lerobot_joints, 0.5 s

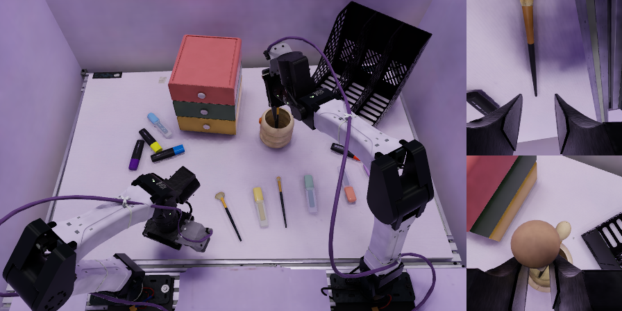R joints 27 105 89 -12 6 2, 486 -70 202, 82 30 -49, 36 -93 4, 20. L joints -40 69 40 -62 0 73, 140 234 48, -2 2 -100, -93 37 3, 37. Camera -184 20 942, 53 2 -85, -1 -100 -3
{"right_j1.pos": 27.3, "right_j2.pos": 105.5, "right_j3.pos": 88.7, "right_j4.pos": -12.2, "right_j5.pos": 6.5, "right_j6.pos": 1.6, "right_grip.pos": 24, "left_j1.pos": -39.6, "left_j2.pos": 69.3, "left_j3.pos": 39.6, "left_j4.pos": -61.6, "left_j5.pos": 0.1, "left_j6.pos": 72.6, "left_grip.pos": 45}

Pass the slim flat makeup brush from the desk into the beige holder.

{"right_j1.pos": 27.7, "right_j2.pos": 104.4, "right_j3.pos": 73.0, "right_j4.pos": 3.7, "right_j5.pos": 7.0, "right_j6.pos": 2.0, "right_grip.pos": 0, "left_j1.pos": -39.3, "left_j2.pos": 73.7, "left_j3.pos": 32.8, "left_j4.pos": -48.7, "left_j5.pos": 0.5, "left_j6.pos": 72.7, "left_grip.pos": 45}
